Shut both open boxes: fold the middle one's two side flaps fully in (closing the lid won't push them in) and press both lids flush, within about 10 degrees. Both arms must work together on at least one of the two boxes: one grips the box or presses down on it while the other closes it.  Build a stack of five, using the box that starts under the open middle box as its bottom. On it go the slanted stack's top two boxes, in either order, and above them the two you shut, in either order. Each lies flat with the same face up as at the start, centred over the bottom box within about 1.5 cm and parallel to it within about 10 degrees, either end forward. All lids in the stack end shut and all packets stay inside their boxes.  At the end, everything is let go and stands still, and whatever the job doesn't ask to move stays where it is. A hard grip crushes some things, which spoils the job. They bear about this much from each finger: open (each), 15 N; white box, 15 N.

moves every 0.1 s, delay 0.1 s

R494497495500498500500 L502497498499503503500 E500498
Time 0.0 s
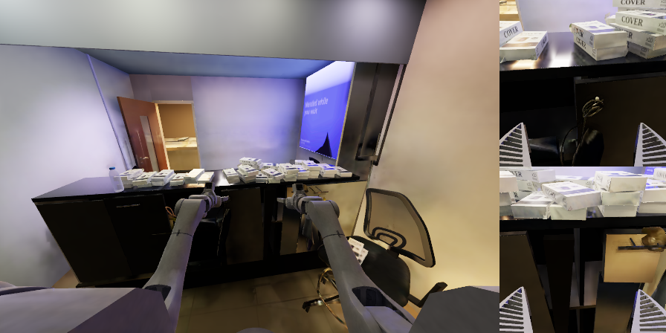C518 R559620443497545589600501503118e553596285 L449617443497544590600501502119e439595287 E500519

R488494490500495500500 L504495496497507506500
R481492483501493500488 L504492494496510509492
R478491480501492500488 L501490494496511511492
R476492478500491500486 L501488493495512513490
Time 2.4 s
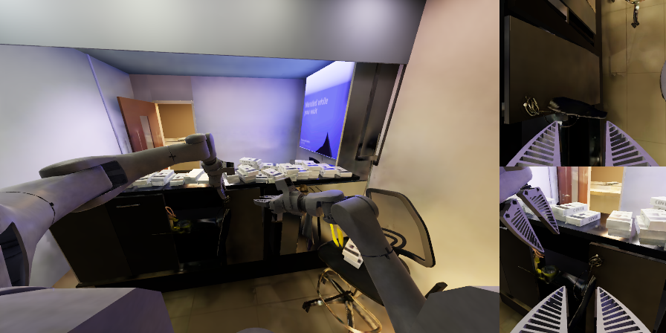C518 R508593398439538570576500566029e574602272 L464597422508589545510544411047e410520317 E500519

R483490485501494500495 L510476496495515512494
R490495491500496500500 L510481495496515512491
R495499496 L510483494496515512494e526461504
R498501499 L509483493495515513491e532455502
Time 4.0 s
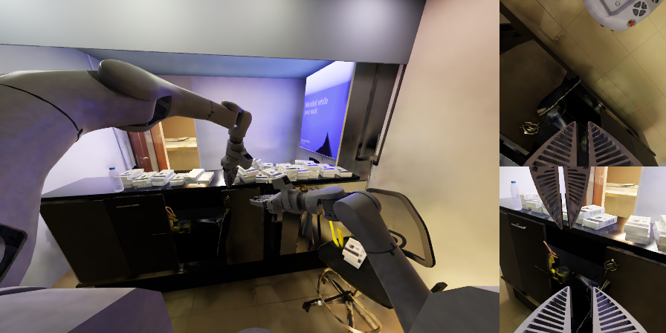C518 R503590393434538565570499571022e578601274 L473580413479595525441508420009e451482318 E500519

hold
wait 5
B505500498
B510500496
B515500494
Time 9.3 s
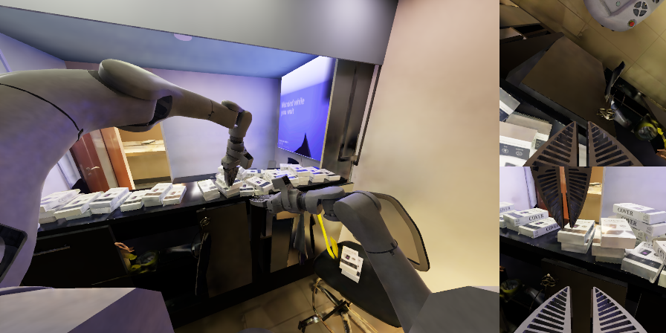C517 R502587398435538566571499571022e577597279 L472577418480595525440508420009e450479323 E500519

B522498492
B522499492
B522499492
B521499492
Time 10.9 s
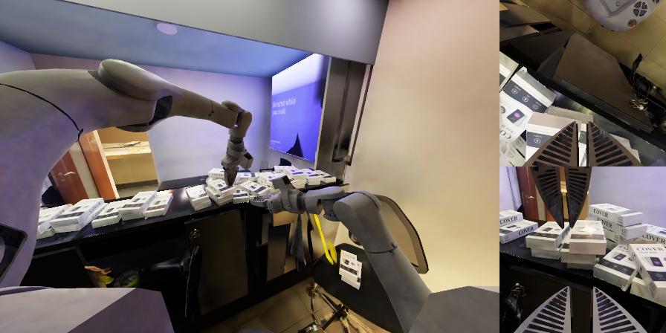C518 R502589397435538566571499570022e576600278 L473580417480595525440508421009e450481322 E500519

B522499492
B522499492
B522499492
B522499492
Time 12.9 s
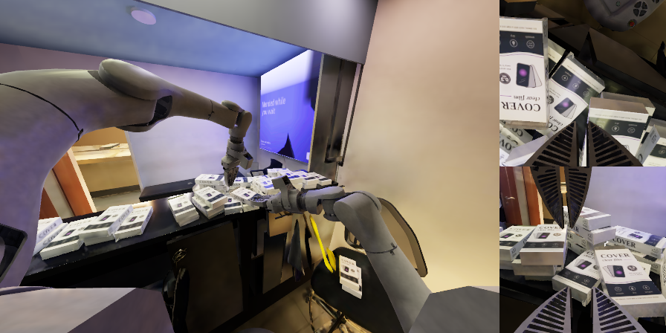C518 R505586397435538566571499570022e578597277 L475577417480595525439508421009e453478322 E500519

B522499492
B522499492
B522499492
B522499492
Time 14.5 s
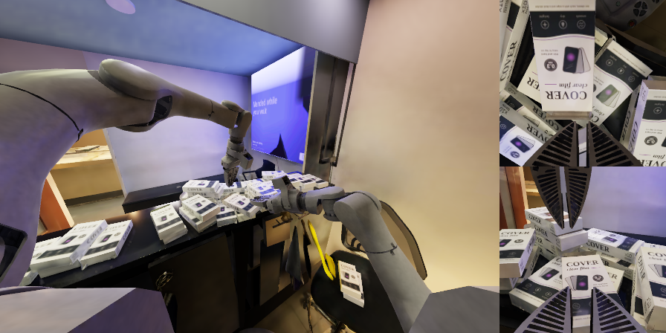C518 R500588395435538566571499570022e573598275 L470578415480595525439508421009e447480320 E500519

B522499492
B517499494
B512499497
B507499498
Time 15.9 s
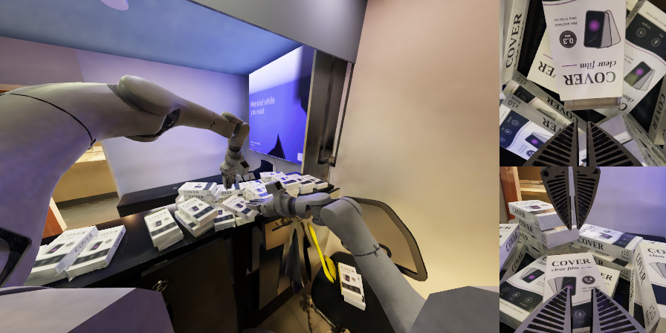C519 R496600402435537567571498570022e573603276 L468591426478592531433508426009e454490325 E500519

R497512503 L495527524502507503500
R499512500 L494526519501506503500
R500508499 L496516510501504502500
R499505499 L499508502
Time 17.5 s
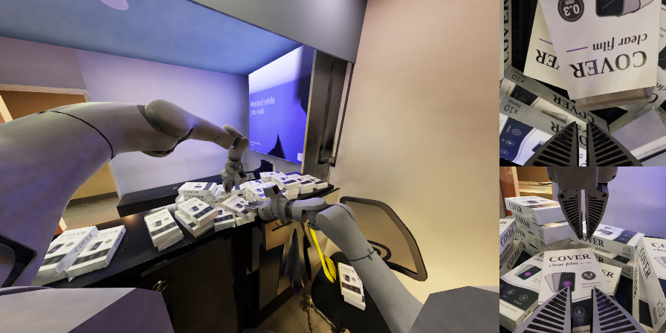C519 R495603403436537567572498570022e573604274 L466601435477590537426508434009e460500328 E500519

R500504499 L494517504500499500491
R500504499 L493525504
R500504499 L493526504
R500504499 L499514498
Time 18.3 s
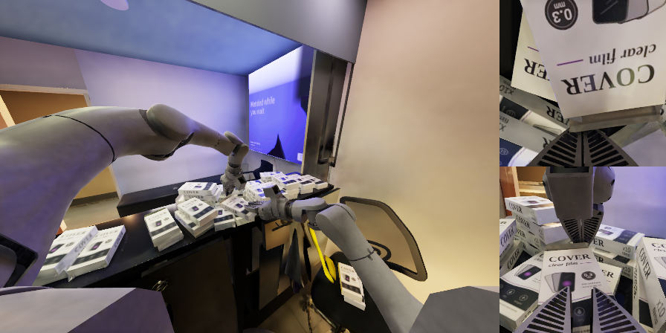C519 R495603403435536567572498570022e573604274 L466608434476590536426507433000e460501328 E500519

R500504499 L508496489
R500504499 L504497495
R500504499 L501498500e504496498
R500504499 Le505499499
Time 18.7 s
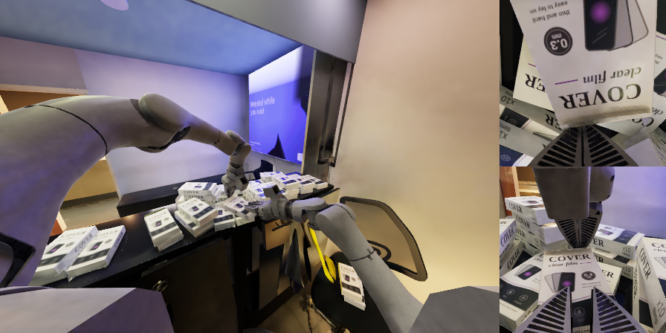C519 R495603403435536567572498570022e573604274 L468607430476590536426507433000e458497327 E500519

R500504499 L503498502
R500504499 L502499502
R500504499
R500504499
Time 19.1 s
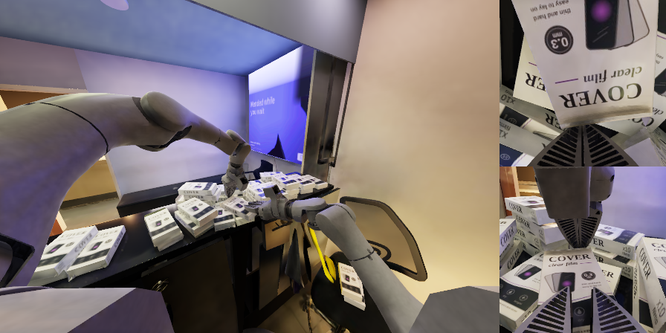C519 R495603403435536567572498570022e573604274 L468607430476590536426507433000e459496327 E500519

R500504499
R500504499
R500504499
R500504499
R500504499
R500504499
R500494498 L499491500499500500514
R501485498 L497481500500500500508
R498468494 L500462493500500500516
R496453492500499501500 L504447486500499500509
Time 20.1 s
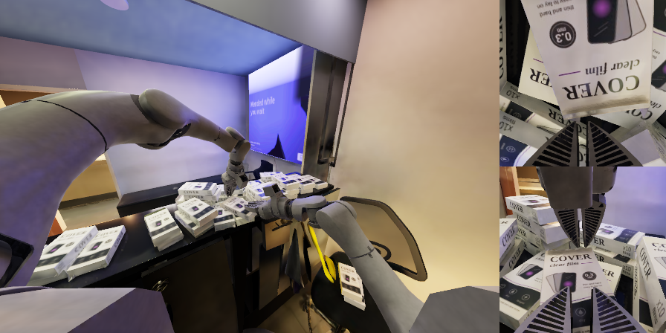C519 R495601402436538567572498570022e572603276 L468602430477590536426507433010e458494326 E500519

R477462483500496500500 L489451479499499500517
R460476476500493499500 L470461472499499499512
R449486471500492499500 L453476468498498499513
R450487472500493500500 L450484470498498499508e462468476
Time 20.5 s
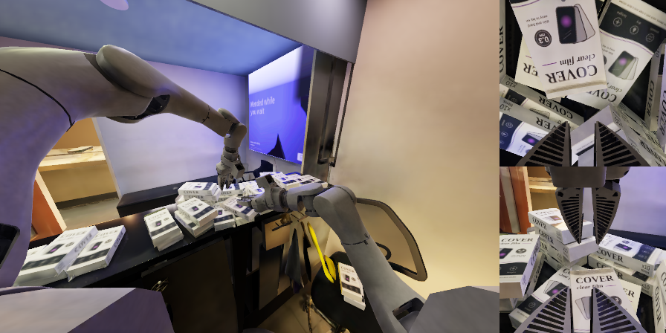C519 R484591394433540562567498574022e567601283 L462588420477591533426506433028e450480319 E500519

R450489473500493500500 L448490470498498499512e464475476
R451490475500494499500e483494513 L451490469498499498509
R450492477499495499500e490490519 L448491472498499498512
R450495479499496498500 L446493476497498498508
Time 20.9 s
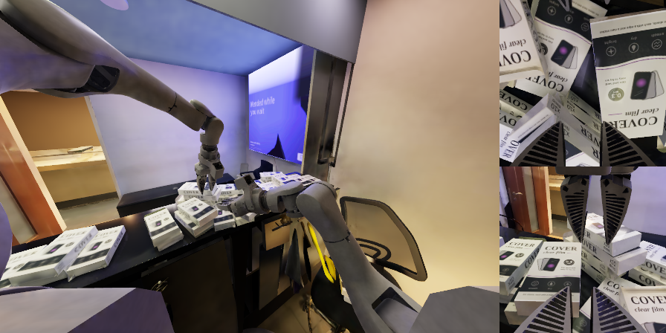C519 R463589383427542555560499580022e559599286 L442585408477593529427504432042e435471310 E500519

R451498484500497498500 L445497480497498497512
R449498485500498498500 L443499483497499497509
R446500485499499498500 L442502487497499497512
R445501486498500498500 L442503493498498497509
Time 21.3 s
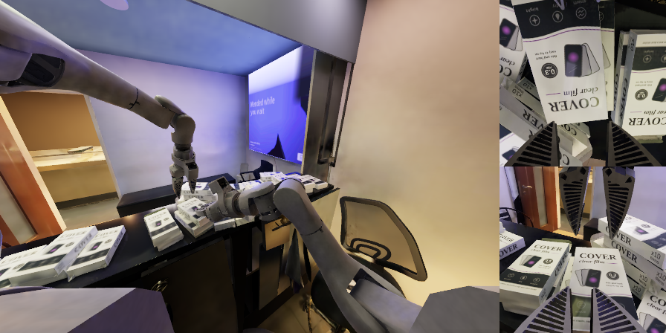C519 R443590376427545552557498582022e551596291 L420586400480595524428502430056e421471304 E500519

R444502486498500498500 L441506496497498496512
R442503485498500499500 L440508497497498496509e473525503
R443503488498501499500e466483501 L440517496495498495519e478533513
R444504488498501499500e469480504 L443525494493498494515
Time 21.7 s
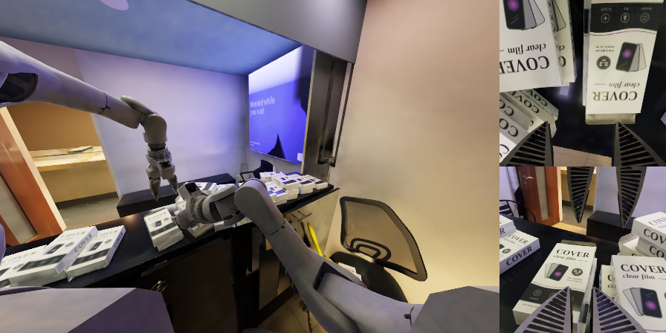C519 R421595370430550551558498582022e536591290 L397587399485597521429504429072e412478305 E500519

R460511496 L458531493492498494508
R474519500 L476533493492498494500
R489517504 L489523495495499497500
R496512504e510499510 L494514495497500500500
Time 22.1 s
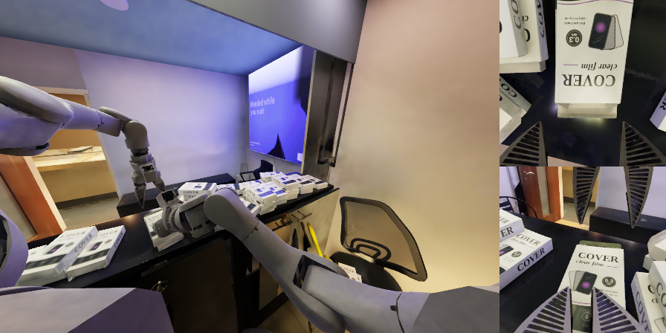C519 R407601368431551550558499581022e530588291 L384596398493599512431504427083e412493315 E500519

R499508502e511499512 L499503498
R502507505
R502506504
R502505502 Le504500503
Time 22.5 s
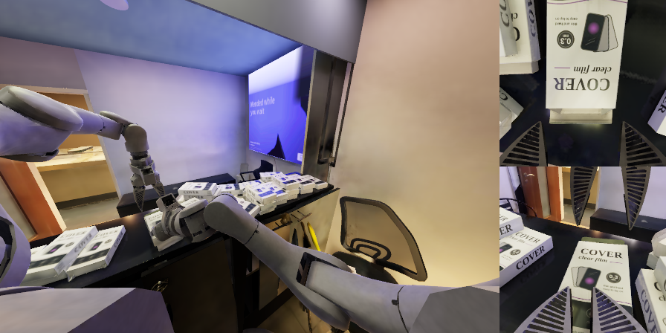C519 R406604369430550551558499581022e533588293 L383598398493599511431503427083e413496318 E500519

R503505501 Le504500503
R503505501 L501497503
R503505501 L500499502
R503505501 L498501499
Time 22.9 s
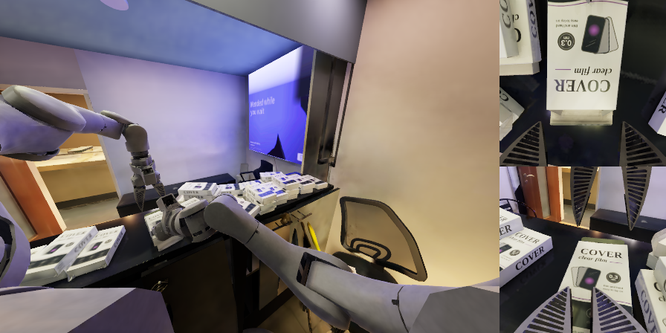C519 R406604369430550551558499581022e533588293 L383598398493599511431503427083e414496318 E500519

R503505501 L499502499
R503505501
R503505501
R503505501
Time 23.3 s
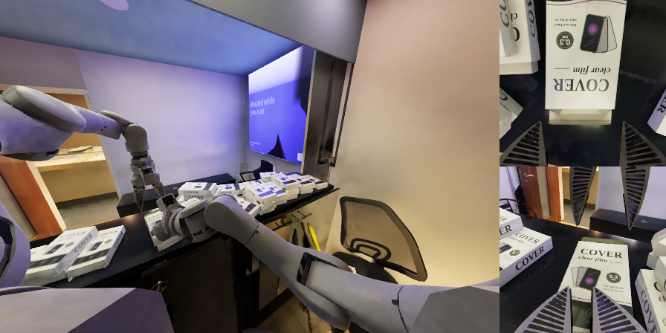C519 R406604369430550551558499581022e533588293 L383598398493599511431503427083e414496318 E500519

R503505501
R502505501
R503505501
R503505501 L500508502
R503505501 L499515504
R503505501 L499512503
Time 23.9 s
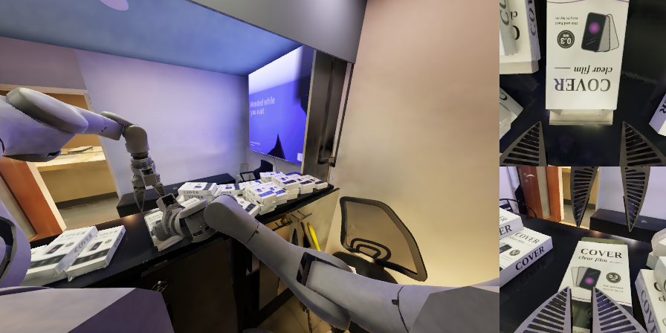C519 R406604369430550551558499581022e534588293 L383600398493599511432503427083e414497319 E500519

R503505501e505497509 L498511502
R503505501e506496510 L498511503
R503505501 L497512503
R502505501 L498508501
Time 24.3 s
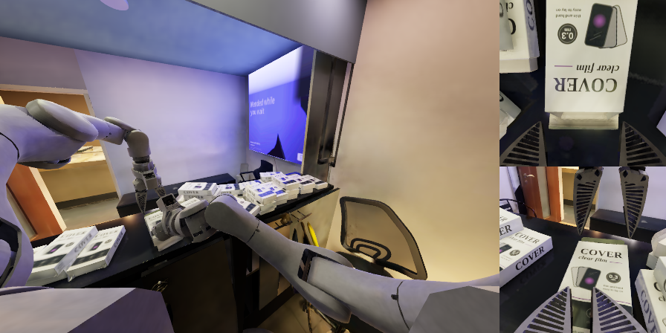C519 R406604369430550551558499581022e535588295 L383604400493599511432504427083e416501321 E500519

R502505501 L500507499
R503505501 L500506499
R503505501e504496508 L498505499
R502505501e505496510 L499503498
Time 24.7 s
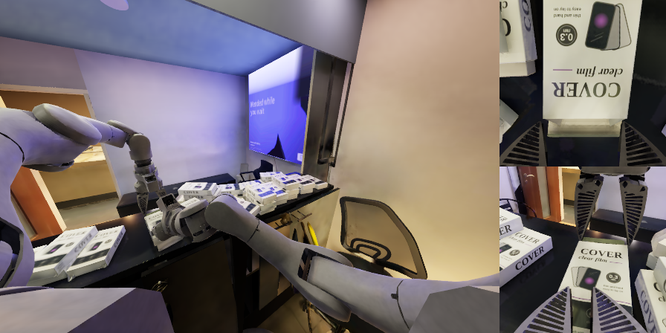C519 R406604369430550551558499581022e535588295 L384607399494599510431503428083e416502322 E500519

R503505501 L500501497
R503505501 L501499498
R503505500 L500499498
R502505500
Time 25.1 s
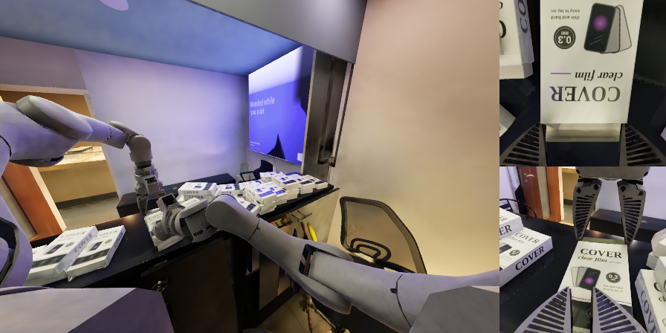C519 R406604369430550551558499581022e537587297 L384608398493599511431503427083e414500320 E500519

R503505501
R503505501
R502505501
R502505501
R503505501
R503505501
R503505501
R502505501
R502505501
R503505501
R503505501
R503505501 L500500500
R503505501 L499500499500499500500
R502505501 L499501498500499500495
R502505501 L500501498500499500495
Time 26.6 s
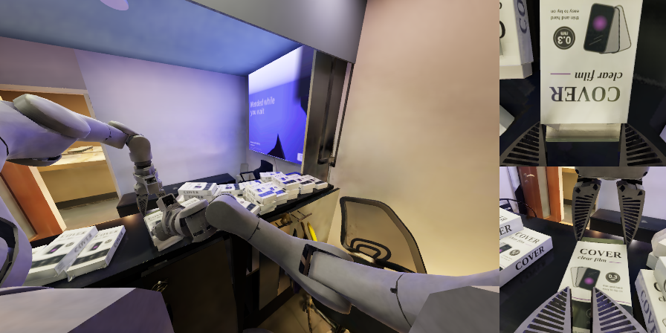C519 R406604369430550551558499581022e537587297 L383608398493599511432503427082e414499319 E500519

R503505501 L501502498500500500495
R503505501 L502502499500500500495
R503505501 L502502499500500499495
R502505501 L503501499500500499495
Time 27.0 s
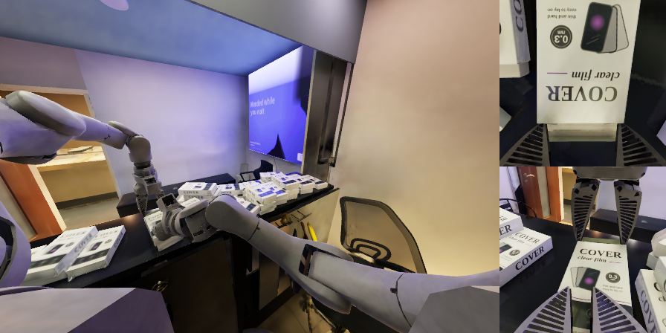C519 R406604369430550551558499581022e537587297 L383608398492599511432502426075e413498318 E500519

R502505501 L504501500500501499495
R503505501 L504501500500501499495
R503505501 L504501501500501499495
R502505500 L505501501500500499495
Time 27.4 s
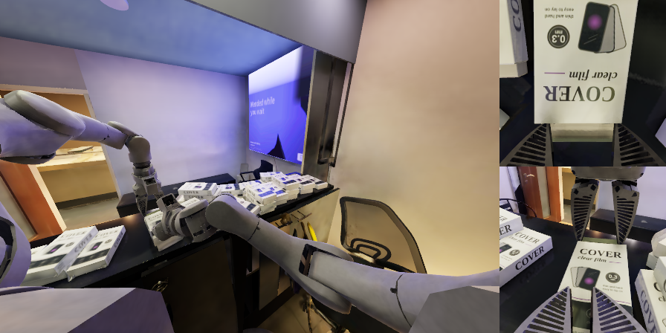C519 R406604369430550551558499581022e537587297 L382608397492599511433502426067e413498318 E500519

R502505500 L505501501500500499495
R502505500 L505501501500500499495
R502505500 L505500501500501499495
R502505500 L505500501500501499495
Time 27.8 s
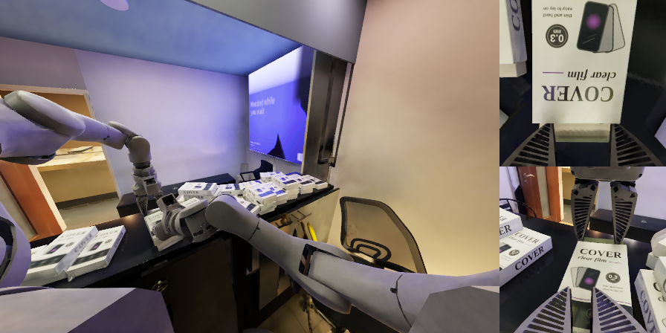C519 R406604369430550551558499581022e537587297 L382609397491599511433502426060e413498318 E500519

R502505500 L505500501500501499495
R502505500 L505501501500501499495
R502505500 L505501501
R502505500 L505501501
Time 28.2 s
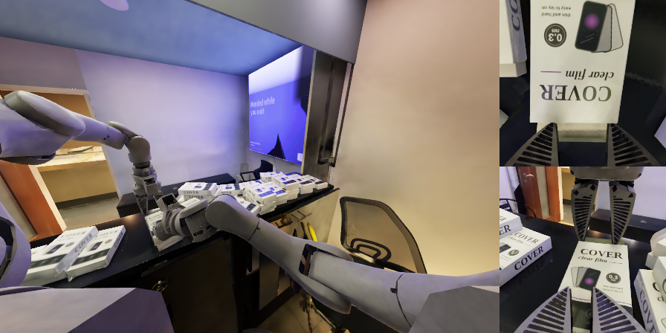C519 R406604369430550551558499581022e537587297 L382608397491599511433502426053e413498318 E500519

R502505500 L505501501
R502505500 L505501501
R502505500 L505498506
R502506500 L504495510501503499500
R502506500 L494489514505504503484
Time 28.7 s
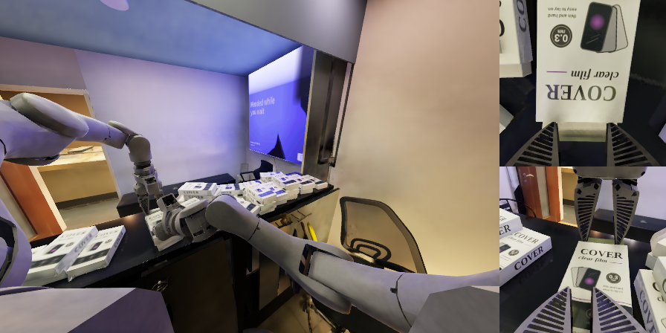C519 R406604369430550551558499581022e537587297 L383608399493599511432503427052e414498319 E500519

R502506500 L485483517509504505484
R502506499 L484496519508502504488
R502506499 L486514516506501503500
R502506500e503497506 L489527509502500502500e493514502
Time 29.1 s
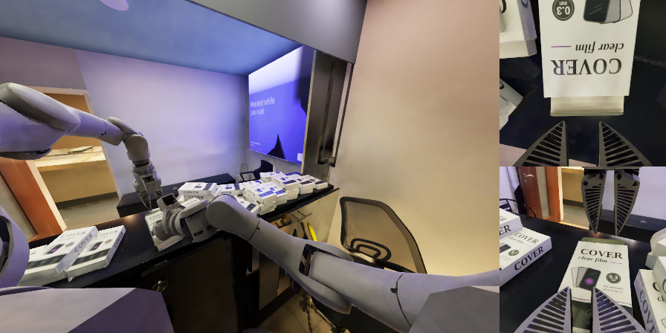C519 R406604369430550551558499581022e537587298 L379606405489597521428507431031e413496317 E500519

R502506500e503496507 L493527503e494516503
R502505500 L494520493
R502505500 L501507491
R502506499 L504495494
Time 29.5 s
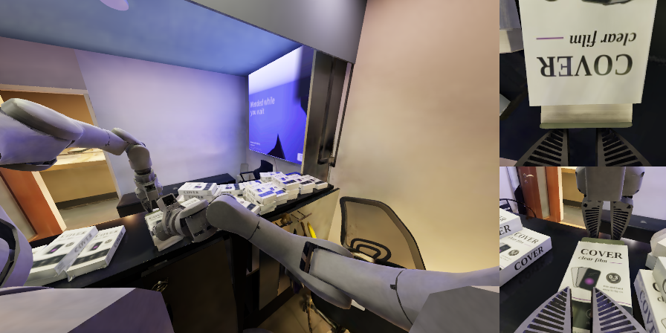C519 R406604369430550551558499581022e538586299 L379614406489597521428507431030e411500317 E500519

R502506499 L502490495
R502506500 L504490493
R502506500 L504490493
R502506499 L505492492
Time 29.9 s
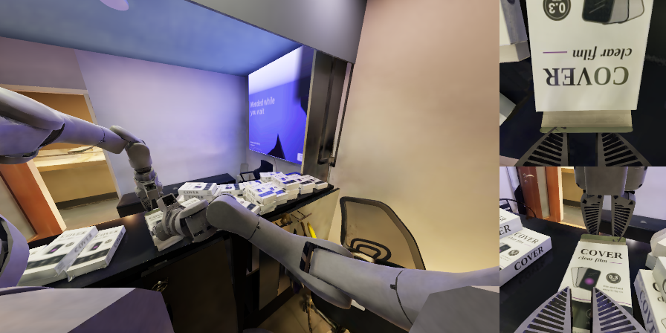C519 R406604369430550551558499581022e538586299 L381611404488597522428507431030e408495313 E500519

R502506499 L505493492
R502506500e502497506 L505493493
R502506500e502497506 L505494493e487493485
R502505500 L502496497e490497489
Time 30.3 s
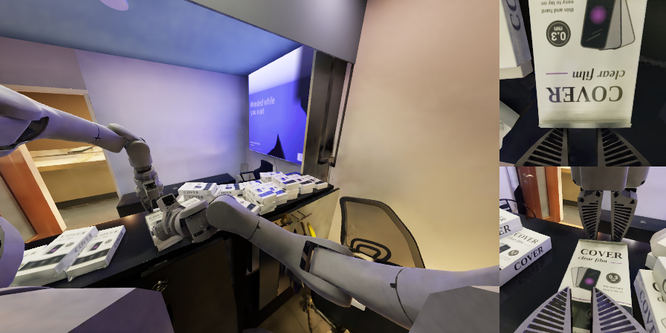C519 R406604369430550551559499581022e538586299 L384609400489597521428507431030e405492310 E500519

R502506500 L502498498
R502506500
R502506500 L502499500
R502506500
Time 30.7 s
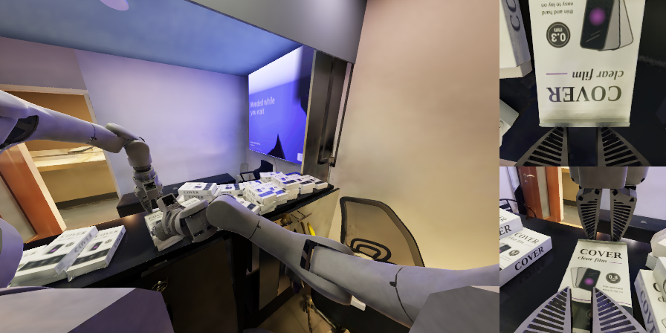C519 R406604369430550551558499581022e538586300 L383608399488597522428507431030e403491307 E500519

R502506500 L502500500
R502506500 L502500499
R502506500
R502506500
R502506500
R502506500
R502505500
R502506500
R503497499 L499493501500500501507
R505487499 L496486503500499501507
R518478494500500499516 L501476499500499502526
R528470488501501501516 L505469495501500503523
R541483480502503503532 L515475486501500502535
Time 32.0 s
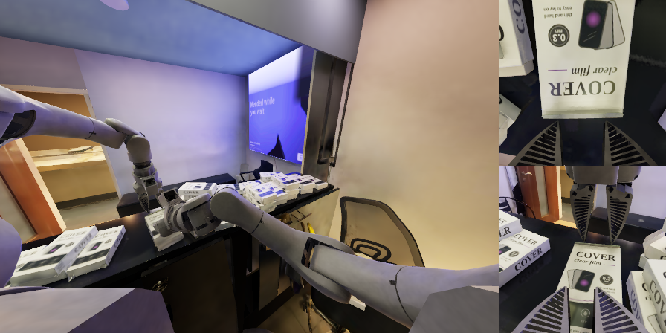C519 R411598368431551552559498581031e540586299 L384603398486597521428504431051e403489305 E500519

R547495475503504504524 L521484479501499502525
R551503472503504505536 L526490475501499502535
R552503473502505505526 L527490475501499502524
R553502476503506505536 L521491480501500502526
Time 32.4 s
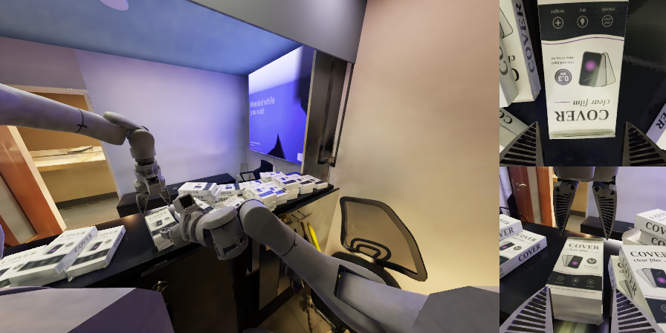C519 R429595358431545558563497577073e552596290 L393598388483596520428502430095e399483296 E500519

R552501476503506505525 L516493484501500502516
R541503479502504504524e536516457 L506495492501499501508
R531503483501503503514e525511461 L500496499
R516503489500501501508 L497498502
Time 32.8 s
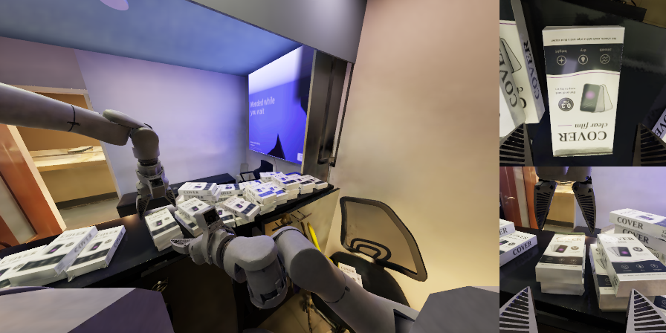C519 R447595350433538564569498572109e568604276 L399596382482596520428501431115e397481290 E500519

R505501495 L497499501
R501497501 L497499501
R501497501 L497499501
R501497501 L498499501
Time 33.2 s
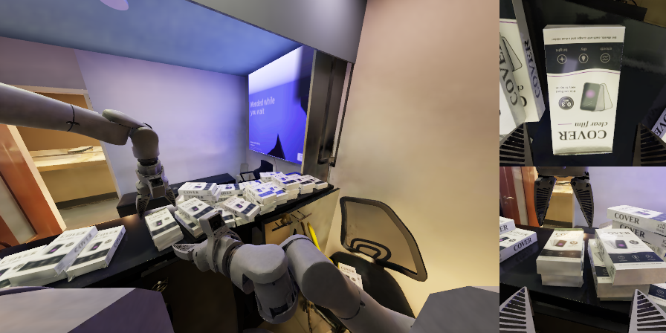C519 R449596348434538565569498572113e570605271 L399596383482596521428502430115e397481290 E500519

R501497501 L498500501
R500498501
hold
hold
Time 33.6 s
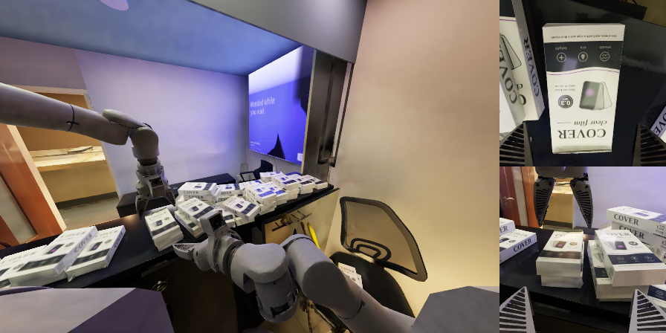C519 R449596348433538565569498572113e570605271 L399596383482596521429502430115e396481290 E500519

L499511499
L498522497
L500529496
L501529497
L499521495
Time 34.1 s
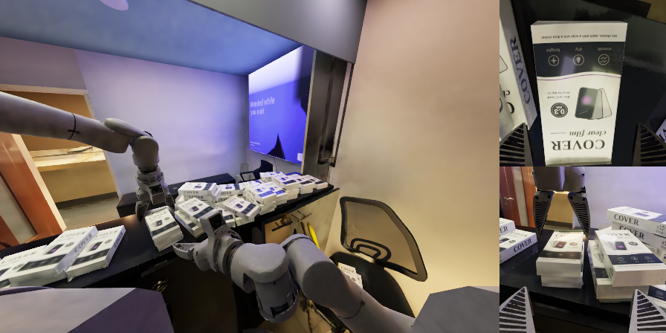C519 R449596348433537565569498572113e570605271 L398603382481596521429501430115e395483291 E500519

L496513493e490513496
L500509498e492512499
L505512501
L505512502
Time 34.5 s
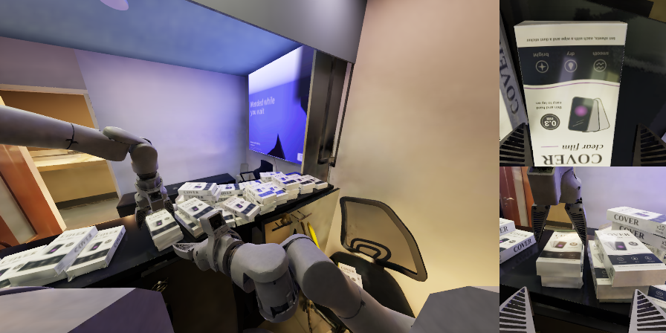C519 R449596348433537565569498572113e570605271 L397608381481596521429502430115e393487291 E500519

L504510503
L502506502
L501503501
hold
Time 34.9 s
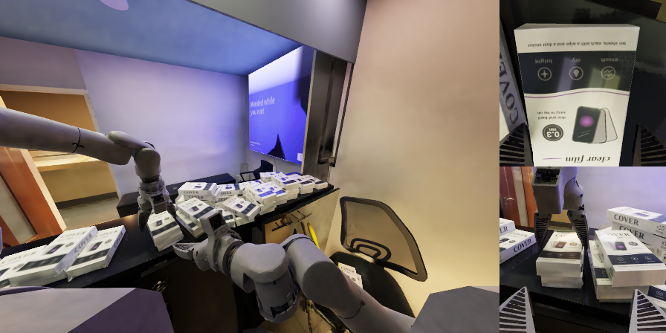C519 R449596348433537565569498572113e570605271 L398611381482596521429502430115e394488293 E500519

hold
L501501501500500500486
L500500500500500500486
L500501499500500500494
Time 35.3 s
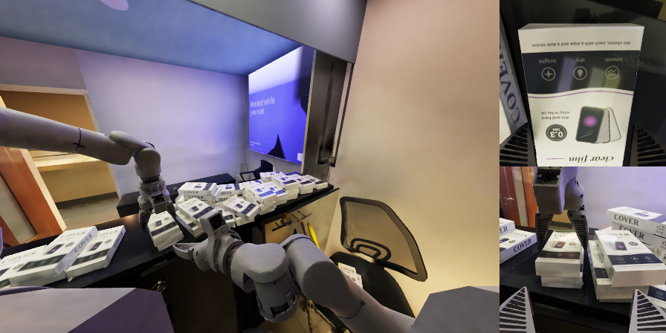C519 R449596348433537565569498572113e570605271 L398611382482596521429502430108e394488293 E500519

hold
hold
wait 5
L500500499499500500506
L500500499499500500506
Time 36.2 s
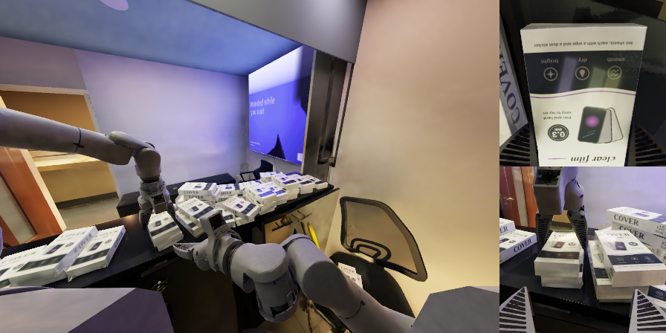C519 R449596348433537565569498572113e570605271 L398611382481596521429502430104e394488293 E500519

L501501499499500500505
hold
hold
hold
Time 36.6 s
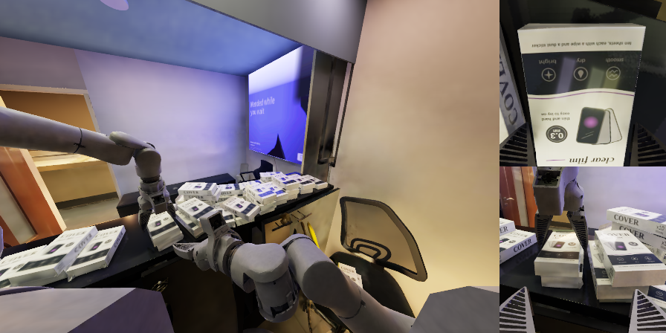C519 R449596348433537565569498572113e570605271 L398612382481596521429501430109e394488293 E500519

L500500500500500500491
L500500500500500500491
hold
hold
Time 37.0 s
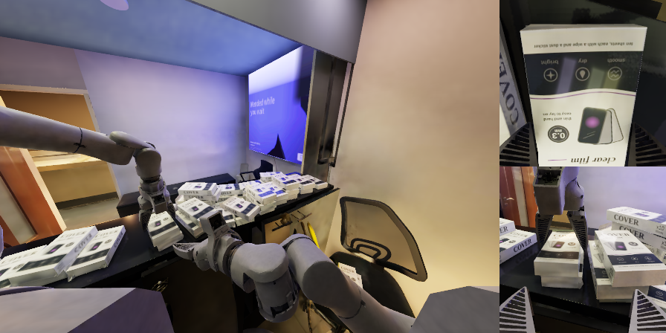C519 R449596348433537565569498572113e570605271 L398612382481596520429501430104e394487293 E500519

hold
hold
L500500500500500500507
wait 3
L500492500
L500484500
L501466501
L501452501
L507443506
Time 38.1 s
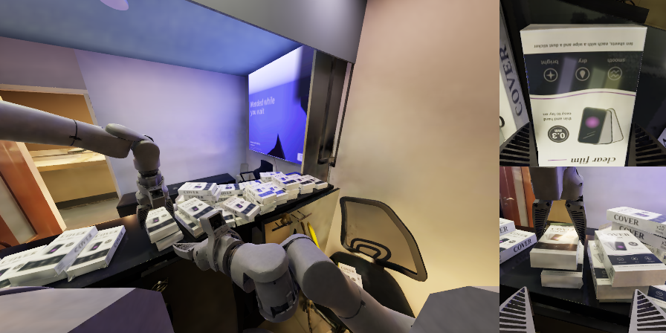C519 R449596348433537565569498572113e570605271 L398603380481596519429500430104e394485291 E500519

L513442508
L530457514
L543472519
L550490521e544475526
